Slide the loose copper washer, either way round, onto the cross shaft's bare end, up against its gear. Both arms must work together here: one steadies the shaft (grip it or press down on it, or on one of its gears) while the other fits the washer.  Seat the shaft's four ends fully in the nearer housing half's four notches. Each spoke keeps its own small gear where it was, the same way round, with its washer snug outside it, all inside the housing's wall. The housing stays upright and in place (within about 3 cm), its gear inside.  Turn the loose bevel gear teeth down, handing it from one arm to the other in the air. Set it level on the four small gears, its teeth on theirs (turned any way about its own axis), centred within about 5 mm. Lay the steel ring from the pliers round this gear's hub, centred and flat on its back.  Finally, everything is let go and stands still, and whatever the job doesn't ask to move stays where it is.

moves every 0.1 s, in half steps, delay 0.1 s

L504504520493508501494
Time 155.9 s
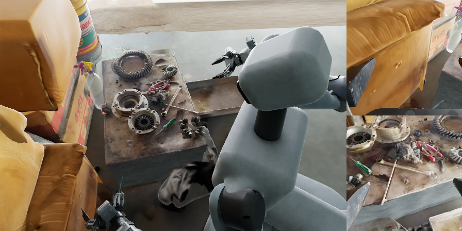C552 R544695473418557507506497600102e669669405 L428698315429526565567498574102e560710236

L506508539484514500494
L510512556479520499488e428450430
L511510568474524500488e405432417
L515518573472526497488
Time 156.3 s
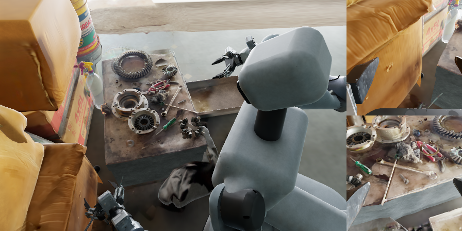C552 R544695473418557507506497600102e669669405 L429700324436534569574506566092e550704228

L515514573473526499488
L511512571474526500488e373416454
L511514571474526500488e362390457
L510518566472526500488
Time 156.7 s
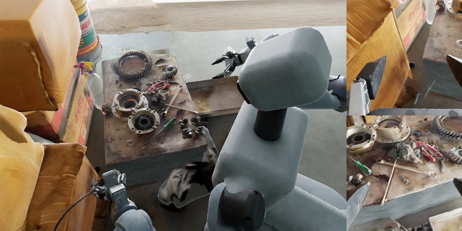C552 R544695473418557507506497600102e669669405 L432702339450548572586517549075e525688218

L510518566472526500488
L502508537484514500488e409384496
L500508536484514500490e420422516
L508520555473522499494
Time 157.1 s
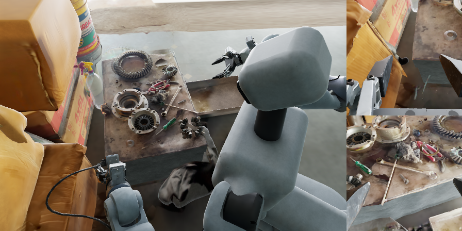C552 R544695473418557507506497600102e669669405 L434705350461559570592522533060e501667216

L509514575469528500500e374412563
L507516582462532500500e352356591
L498516558464526503500e376360579
L493520562454530506500e364320605
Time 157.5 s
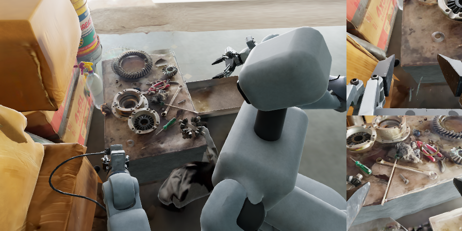C552 R544695473418557507506497600102e669669405 L438707361470564571595521521056e488661222

L489524566445536508500e358286636
L482526566436538510500e360260667
L469528561432540514500e374244691
L452526549430538518500e403250704
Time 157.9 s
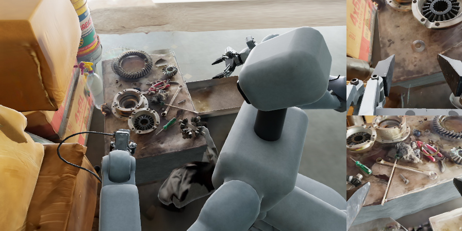C552 R544695473418557507506497600102e669669405 L446710377486573567598519500056e472648239

L437518540435532522500e439280704
L439506542451524519500e475346679
L472510551468522508500
L493522552473522501500
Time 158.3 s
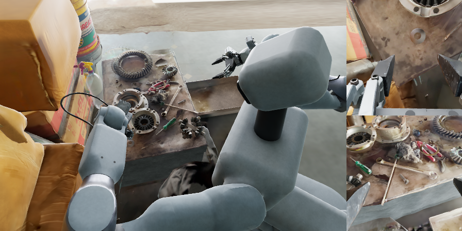C552 R544695473418557507506497600102e669669405 L442714388492592539593521468056e459615275

L494522553474522500500
L494530546474522500500e521460640
L491536540473522501500e528470639
L485538520477520503500
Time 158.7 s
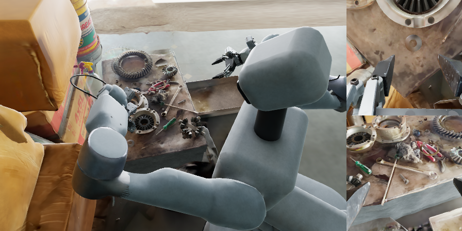C552 R544695473418557507506497600102e669669405 L444720398499598521585512448056e460608302

L486538511483514501500
L492538499484510500500
L495528504490510500500
L494522502493508501500
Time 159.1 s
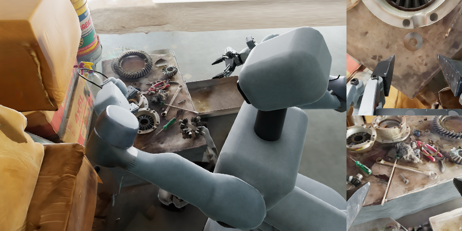C552 R544695473418557507506497600102e669669405 L443727401500600508578505438056e463609317

L497520500493506501500
L499518498493504501500
L499516498494504499500
L497516500494504499500e492524509
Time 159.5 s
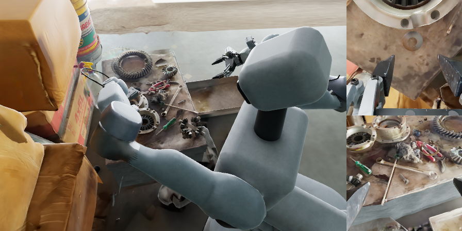C552 R544695473418557507506497600102e669669405 L442731401500600503575502434056e464612322

L497516500494504499500e491528508
L503512503
L500504503
hold
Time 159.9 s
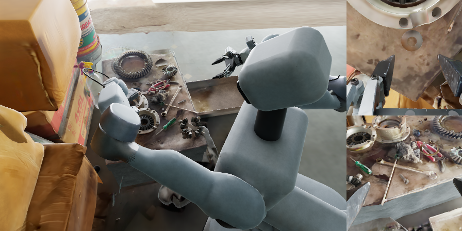C552 R544695473418557507506497600102e669669406 L442733400500600500574500433056e463615324

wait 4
R495502497502498499500e499498506
R483506488503490495500e495494522
R466514474507480489500e491486546
R453520458511470486500e484478567
R443528443513460482500e476472581
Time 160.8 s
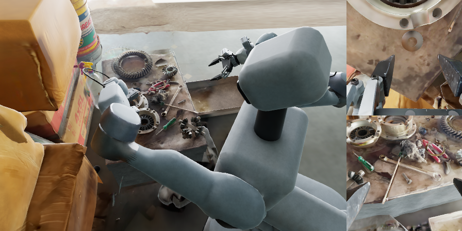C552 R539697469421562501496493600102e667667413 L442733401501600501574500433056e463615324

R439536431516452479500e464466599
R440544423520446476500e452462606
R445550413521442472500e437458613
R453554410523438471500e422454614
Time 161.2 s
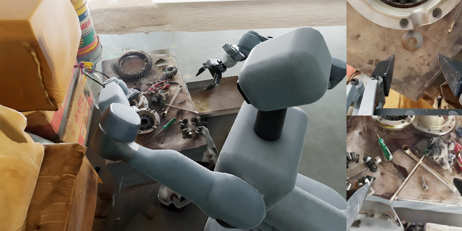C552 R527705456435575485460483590102e659660433 L442733401501600501574500433056e463615324

R463558409526436471500e409452610
R475560412526434471500e397452601
R486558416527434473500e386452592
R495556427528436475500e379456580
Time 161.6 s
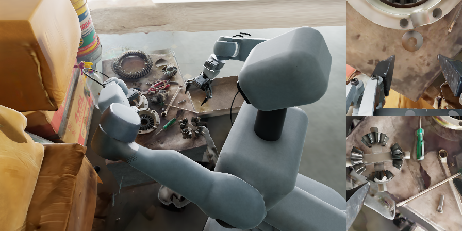C552 R520717438462590477420481557102e639650455 L442733401501600501574500433056e463615324

R501552435528436475500e375460568
R503548443527438476500e372464555
R506540457525444480500e381464540
R508532465523450484500e393472527
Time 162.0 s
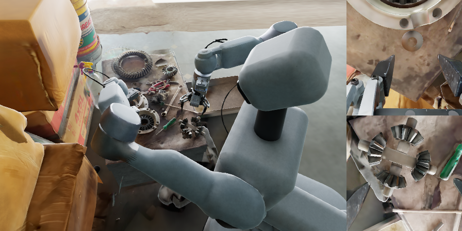C552 R520727426488598486401489513102e614642468 L442733401501600501574500433056e463615324

R507526474521458485500e406478517
R505520478517466489500e419484511
R505516483512474493500e443490505
R505510491506484495500e466494502
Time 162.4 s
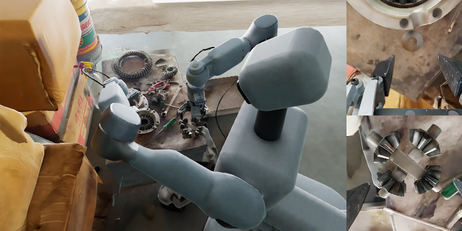C552 R521732422498600498401498483102e596638472 L442733401501600501574500433056e463615324

R503504495503494497500e486498501
hold
hold
hold
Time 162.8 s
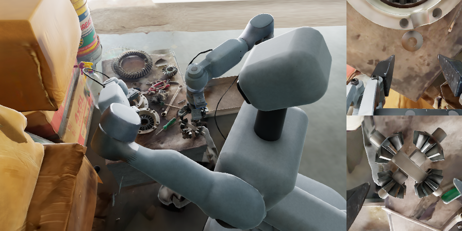C552 R521733421500600501402500479102e592637472 L442733401501600501574500433056e463615324

hold
R502504499500500500460 L500510500
R502506499500500500460 L499520498
R500508500500500500463 L499526498
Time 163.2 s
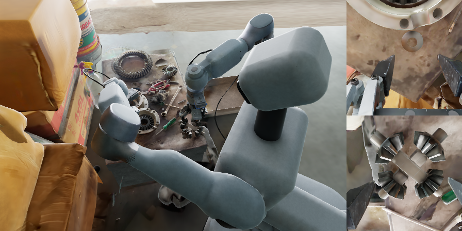C552 R521733421500600501402500479082e592637472 L442734401501600501574500433056e462616324

R500510500500500500482 L497526497
R500510500500502500493e493480498 L497526497e487530497
R500510500e493476498 L496526498e486532496
R500508503 L501526502
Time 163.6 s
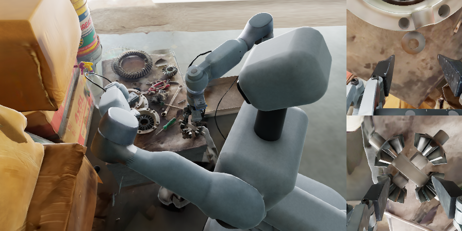C552 R521735420500600500402500479055e591636472 L442740400500600500574500432056e461620324

R500508500 L500524500
R500504500 L497516500
R501506502 L499514498
R498508501e496484498 L496518498
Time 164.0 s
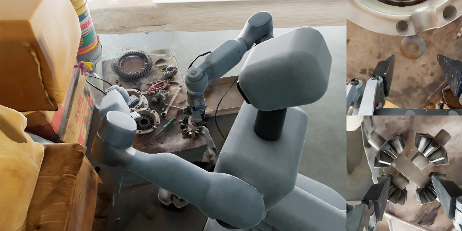C552 R522736420500600501402500479055e590634472 L442744400501600501574500433056e460624324

R500506500e495482497 L497518497e491524495
L497516497e491526495
L501514502
L498514501
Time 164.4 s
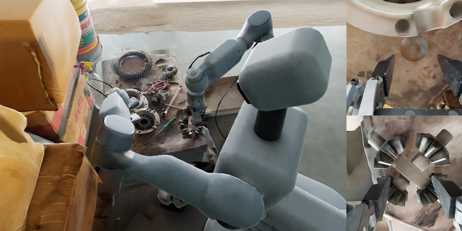C552 R522737420500600501402500479055e589633472 L441747400501600500574500432056e459627323

L497510500
L500510500
Re497482497 L497510500
Re495480497 L499512498
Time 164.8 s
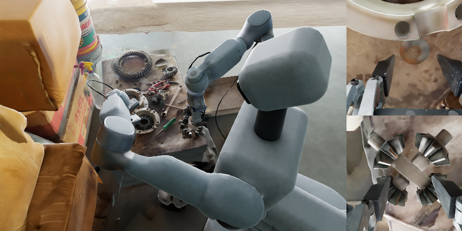C552 R522737420500600501402500480055e589632472 L442749400501600501574500433056e458629324

L497510500e495518497
L499510498e493518495
L502510499
L499510498
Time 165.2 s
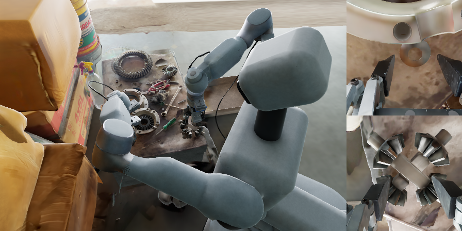C552 R522737420500600501402500480055e589631471 L442751400501600500574500432056e458631323

L497510500
L497508500
Re497484497 L497508500
Re497484497 L497508500
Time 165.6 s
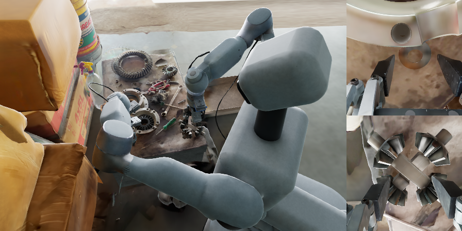C552 R522737420500600501402500480055e589630471 L441753400501600500574500433056e457633323

L497508500
L499510498
L499508498e496516495
L499504498e496512495
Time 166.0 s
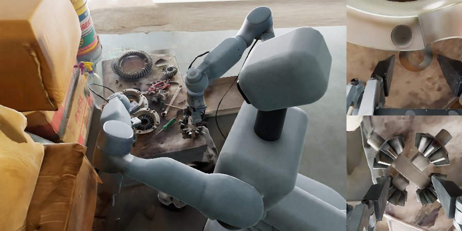C552 R522737420500600501402500480055e588629471 L441754400500600501574500432056e457634324

hold
hold
hold
hold
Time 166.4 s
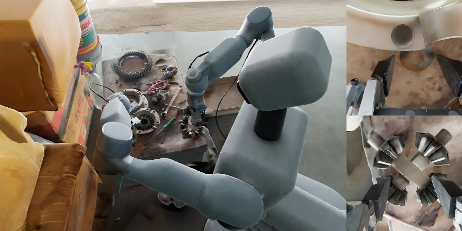C552 R522737420500600501402500480055e588629471 L441754400500600501574500432056e457635323

R498510501
R497520503499498498500
R500526503
R500526503
R501526502
